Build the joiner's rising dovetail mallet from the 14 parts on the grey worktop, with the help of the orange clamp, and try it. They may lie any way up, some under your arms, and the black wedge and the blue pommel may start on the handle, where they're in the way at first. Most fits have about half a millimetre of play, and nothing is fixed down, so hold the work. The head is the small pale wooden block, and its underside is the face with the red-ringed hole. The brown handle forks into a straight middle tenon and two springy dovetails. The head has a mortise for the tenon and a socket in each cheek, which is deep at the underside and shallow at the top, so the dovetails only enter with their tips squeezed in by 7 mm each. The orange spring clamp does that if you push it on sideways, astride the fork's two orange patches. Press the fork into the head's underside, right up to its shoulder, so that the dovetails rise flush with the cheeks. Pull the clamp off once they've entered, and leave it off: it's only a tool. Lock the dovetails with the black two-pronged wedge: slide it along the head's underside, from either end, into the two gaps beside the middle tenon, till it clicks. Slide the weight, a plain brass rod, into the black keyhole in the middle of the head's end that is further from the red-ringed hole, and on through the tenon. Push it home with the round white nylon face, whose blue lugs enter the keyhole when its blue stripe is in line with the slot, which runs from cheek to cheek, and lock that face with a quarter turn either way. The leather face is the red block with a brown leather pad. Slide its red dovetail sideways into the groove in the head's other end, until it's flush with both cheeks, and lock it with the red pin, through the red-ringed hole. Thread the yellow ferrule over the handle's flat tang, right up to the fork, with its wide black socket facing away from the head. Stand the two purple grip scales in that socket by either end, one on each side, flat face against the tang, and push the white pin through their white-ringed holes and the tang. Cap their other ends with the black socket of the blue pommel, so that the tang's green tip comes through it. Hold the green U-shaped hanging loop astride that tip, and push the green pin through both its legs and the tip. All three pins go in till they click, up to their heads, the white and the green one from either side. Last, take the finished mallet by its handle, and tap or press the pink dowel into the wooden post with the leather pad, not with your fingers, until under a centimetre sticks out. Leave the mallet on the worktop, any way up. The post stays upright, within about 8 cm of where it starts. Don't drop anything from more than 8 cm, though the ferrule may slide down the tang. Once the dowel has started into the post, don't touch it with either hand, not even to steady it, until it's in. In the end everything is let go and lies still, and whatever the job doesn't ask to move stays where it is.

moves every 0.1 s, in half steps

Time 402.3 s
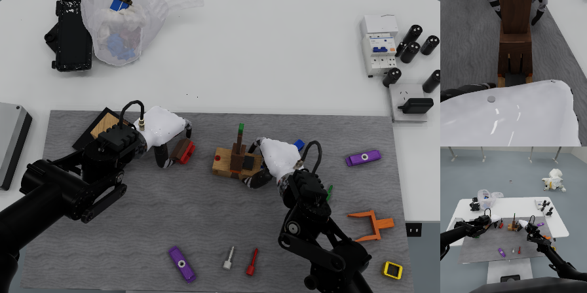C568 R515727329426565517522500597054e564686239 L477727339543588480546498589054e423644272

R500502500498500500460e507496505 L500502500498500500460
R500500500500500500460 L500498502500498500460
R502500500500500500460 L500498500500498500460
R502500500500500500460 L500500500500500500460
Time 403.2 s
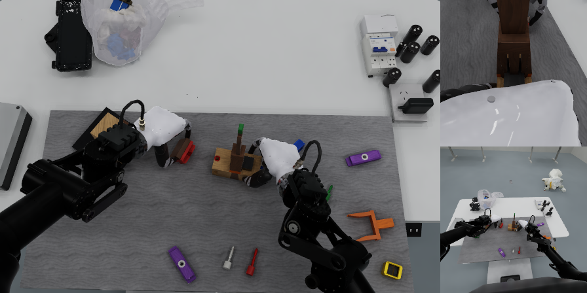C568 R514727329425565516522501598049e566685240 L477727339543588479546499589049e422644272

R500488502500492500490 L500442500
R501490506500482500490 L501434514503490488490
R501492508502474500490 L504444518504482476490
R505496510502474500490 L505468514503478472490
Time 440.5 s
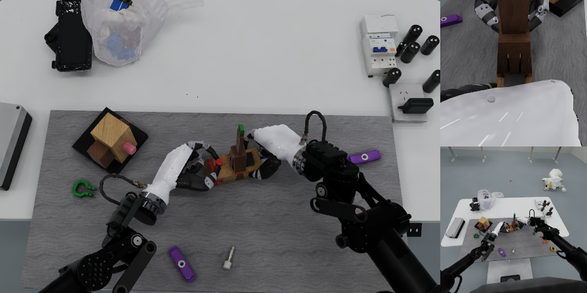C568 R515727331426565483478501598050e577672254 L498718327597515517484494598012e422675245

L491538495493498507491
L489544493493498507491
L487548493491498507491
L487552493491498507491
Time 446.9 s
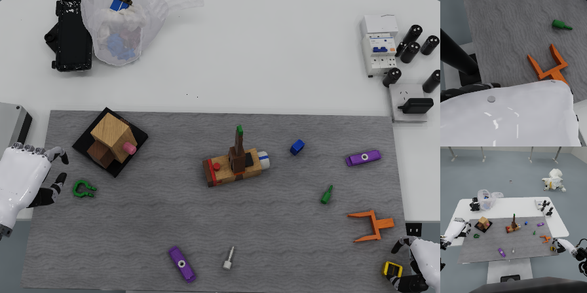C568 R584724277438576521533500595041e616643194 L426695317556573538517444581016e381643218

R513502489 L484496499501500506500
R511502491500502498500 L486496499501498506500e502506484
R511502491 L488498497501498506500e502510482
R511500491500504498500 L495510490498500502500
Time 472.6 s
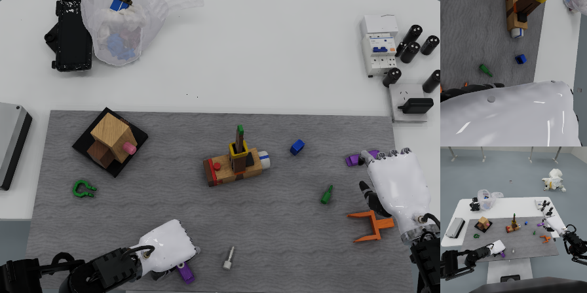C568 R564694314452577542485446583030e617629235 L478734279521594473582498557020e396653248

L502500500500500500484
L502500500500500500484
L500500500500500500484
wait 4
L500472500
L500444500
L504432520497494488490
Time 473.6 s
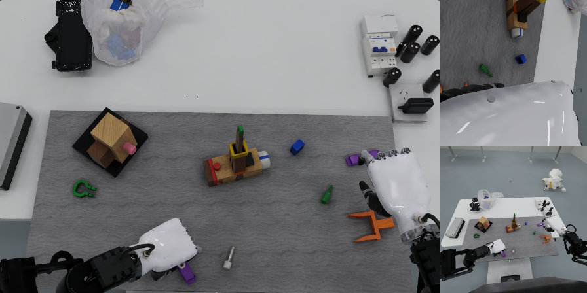C568 R564694314452577542485446583030e617629235 L479726279523593471582497557020e395651248

L505436532490486479490
L505450536488484475490
L507460535487482473490
L506468538487480473490
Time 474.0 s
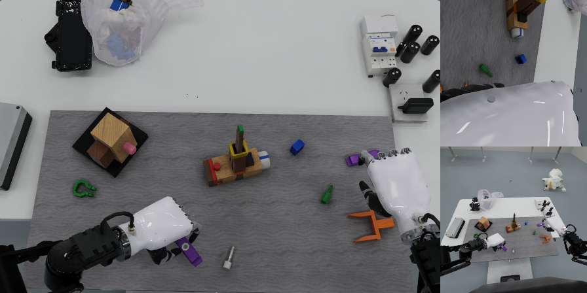C568 R564694314452577542485446583030e617629235 L482716286545583468573487568020e392648247

L507472533487482473490
L507474533487482473490
L509474533487482471490
L513476531487482471490
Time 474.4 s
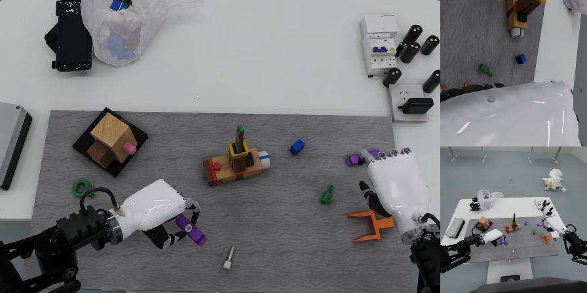C568 R564694314452577542485446583030e617629235 L484710293565569468559480578020e392650245

L513476531487480471490
L515476531489480471490
L515478531489482471490
L515478529489482471490
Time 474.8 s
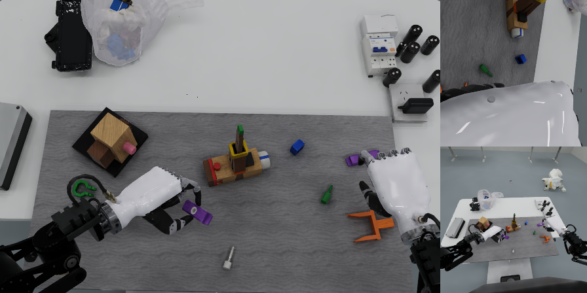C568 R564694314452577542485446583030e617629235 L487704300582551474543476587020e394654244

L515478531489482471490
L515478529489482469490
L515478531489482469490
L517480529489482469490
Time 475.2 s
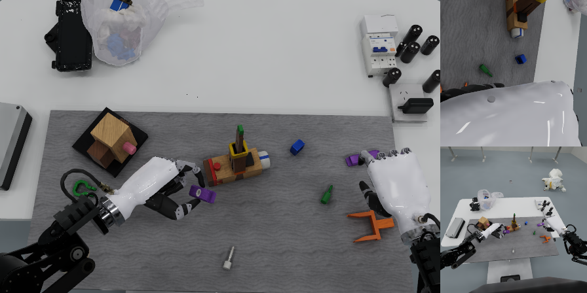C568 R564694314452577542485446583030e617629235 L489699307594529483525475594020e397660242

L517480531489482469490
L519480528489482471490
L519480528489482471490
L519480528489482469490
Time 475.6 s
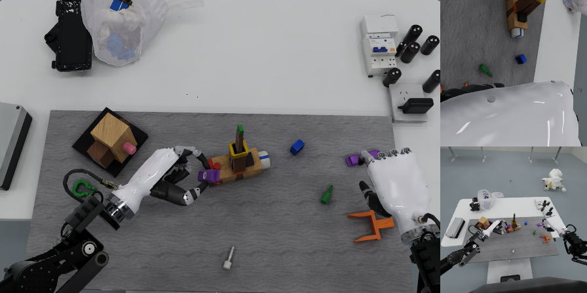C568 R564694314452577542485446583030e617629235 L493694314600507495507479598020e403666241

L517480531491482469490
L519480528489482469490
L521480530489480469490
L521482528489480469490
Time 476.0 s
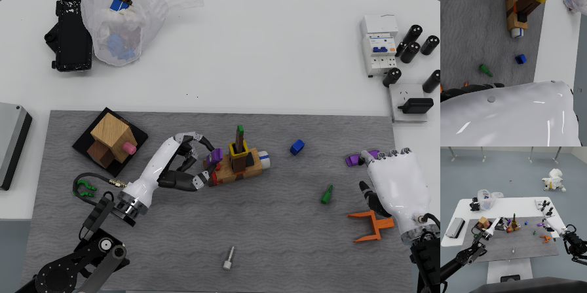C568 R564694314452577542485446583030e617629235 L496690321599486509489487599020e411672240

L523482528489482469490
L525490528489482473490
L524494524490484477490
L522496518492488481490
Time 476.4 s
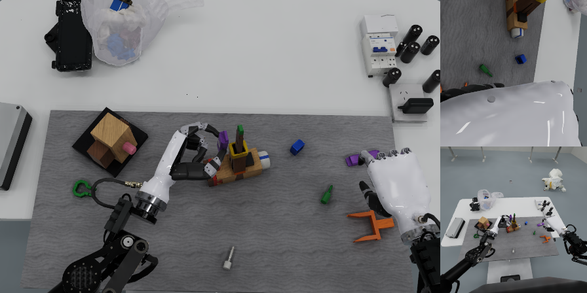C568 R564694314452577542485446583030e617629235 L500688326593470522476497597020e420677239

L513498509497494488490
L508506503
L504512504
L506512503498498498490
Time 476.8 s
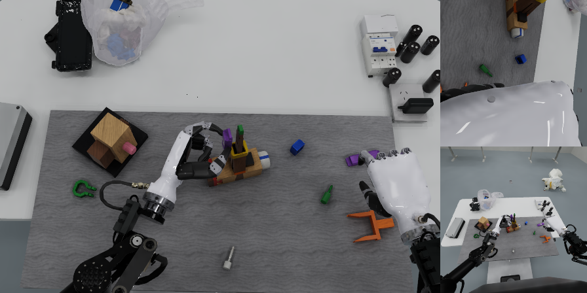C568 R564694314452577542485446583030e617629235 L502690327591467524474499596020e424678240

L506508503
L506506503e503496512
L504506504e501494514
L503506506
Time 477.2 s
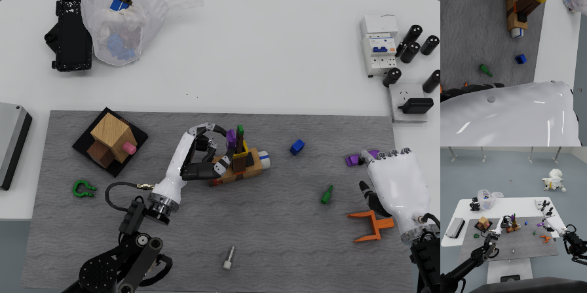C568 R564694314452577542485446583030e617629235 L503691327591466525473500596020e425678241

L500506504
hold
hold
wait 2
L506504501
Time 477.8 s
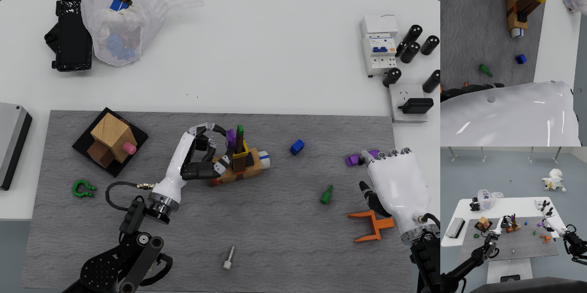C568 R564694314452577542485446583030e617629235 L503692328591466525473500596020e426678241

L512508503498500500490
L512506501
L506506501
L500510502
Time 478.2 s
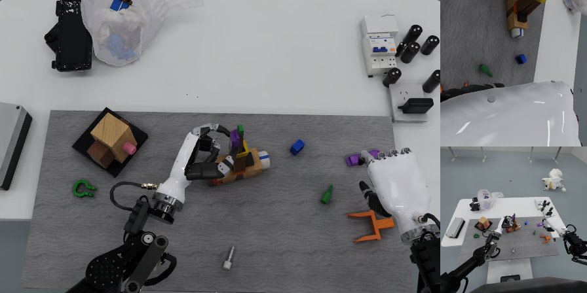C568 R564694314452577542485446583030e617629235 L505694328591467526473501596020e427678242

L500508500
L500508500e499494510
L500510500e499494512
L496508504
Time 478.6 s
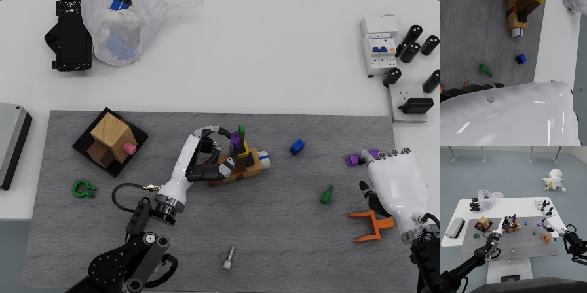C568 R564694314452577542485446583030e617629235 L505695328591466526473501596020e428678243

L498504502
hold
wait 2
R512522517491500489500 L498500500500502500522
R525542534482502478500 L498500500500502500522
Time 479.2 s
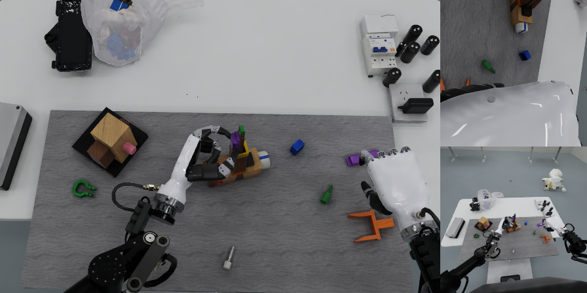C568 R567698316457582538483451586030e616629236 L505695328591466525474501597026e428677243

R517526531489502485500 L498502500500500500516
R513524533487502485500 L498500500500500500505
R522540538480504476500
R513522531488500483500
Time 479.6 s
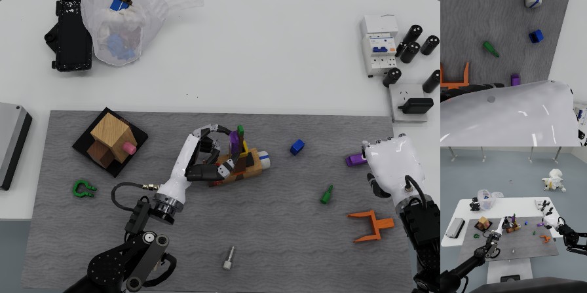C568 R572705322470591528479465591030e613630242 L505695328591466525474501597033e428677243

R511526531487500485500e486516525
R524542538480504478500e477522538
R513528529487502485500
R511526531487502485500 L477484494
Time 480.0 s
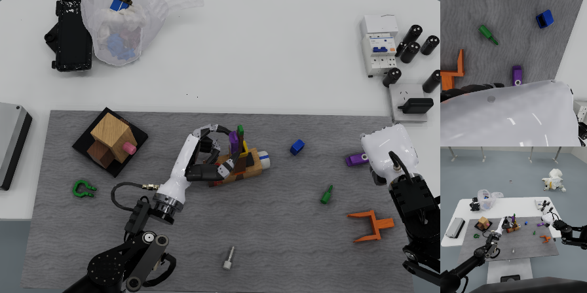C568 R576712328482597518477478595030e610633248 L505695328591466524474501597033e427677243

R522540538478504478500 L453468488
R511524529487502485500 L459480494
R509522527489502485500 L453488494503498510500
R519538532480504478500 L441484487506498518500
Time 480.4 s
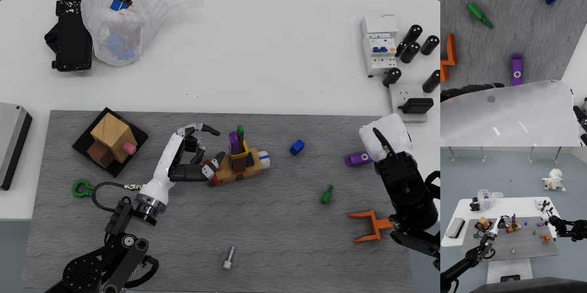C568 R580719334496600505478494597030e604635255 L496689326592469524474498597033e417675241

R511528527487502485500 L449488491505498516500
R499508512495500494500 L451500493508498523500
L447504491511500533500
L435506492513498537500
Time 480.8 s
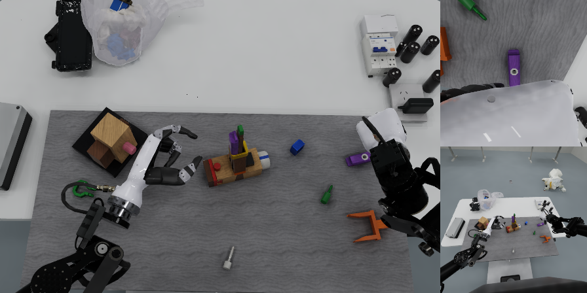C568 R581721336500600501479499598030e599636259 L488689324596482523475489596033e408670240

L437506492514498539500
L439506494512498539500
L439504496513498537500e462476475
L441504493513498537500e467480469
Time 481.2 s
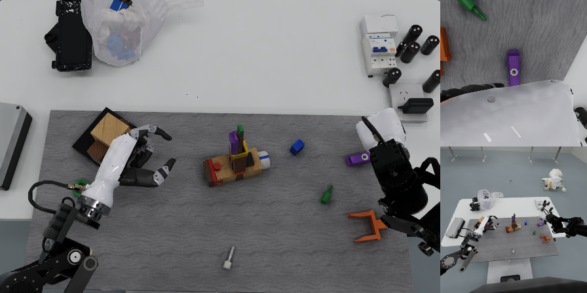C568 R581721336500600501479499598031e599636260 L474689323597509524480471593033e397662237

L445518487508498537500
L445512489509498537500
L443506491511498537500
L445504493511498537500e475478472
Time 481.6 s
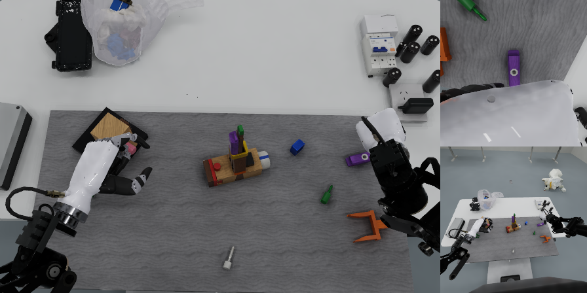C568 R581721336501600501479499598031e599636260 L463691321591533526489459591033e390656233

L445504493513498537500e479484468
L446516485509498535500
L445514487509496537500
L445508491510496539500
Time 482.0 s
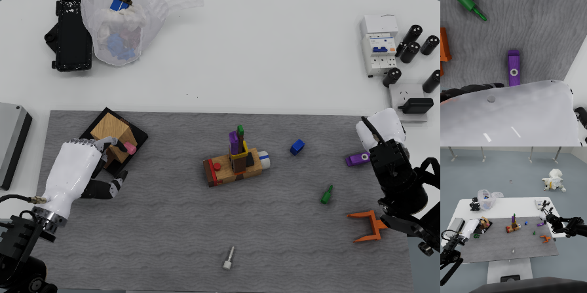C568 R581721336501600501479499598031e599636260 L453693319578553531499450587033e386651229

Re503508494 L447506489509498537500e484478475
Re503510494 L467502493506500522500e494496476
L473514488502498518500
L471510491506498522500
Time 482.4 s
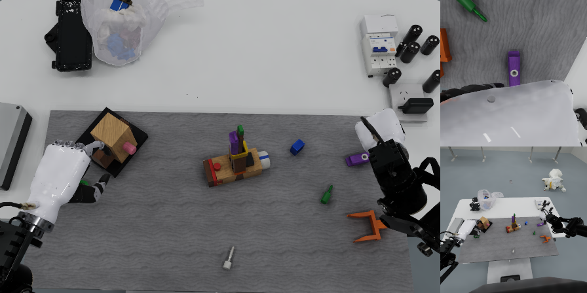C568 R581721336500600501478499598031e600637259 L446693318567565535509446584033e384648225

L467504493506498522500
L480504496503500512500
L484504498503500512500e499502486
L484504496503500514500e501504486
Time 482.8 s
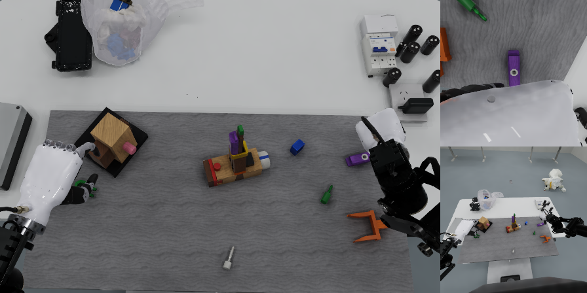C568 R581721336501600501479499598031e600638259 L441693317560570538514444582033e383647224

L487508491501498510500
L489504495501498508500
L488502499503500508500
L488502499503500508500
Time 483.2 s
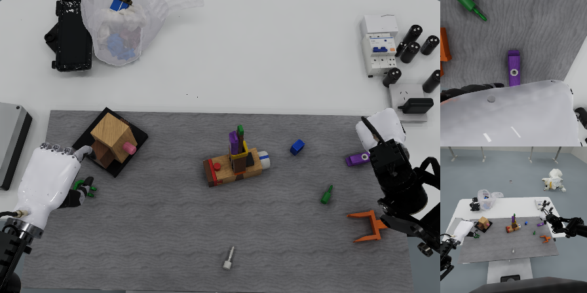C568 R581721336501600501479499598031e600638259 L439694316555574539517444581033e383646222

L488502497503498508500
L490502497501500508500
L494504497
Le501506494
